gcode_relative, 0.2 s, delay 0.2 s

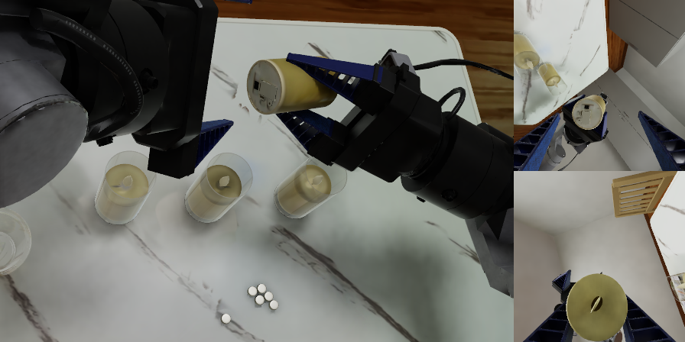R 412 -28 225, 48 87 5, -25 19 -95, 48. L 408 32 256, 40 -68 -61, 80 -6 59, 103. Camera 151 199 716, 31 -34 -89, -11 -94 32

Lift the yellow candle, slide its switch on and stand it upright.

T1 G91 G1 X0.0 Y0.0 Z0.0 A0.0 B0.0 C0.0 S3.5
T2 G91 G1 X3.5 Y-3.6 Z1.4 A2.0 B-0.7 C-0.4 S103.4
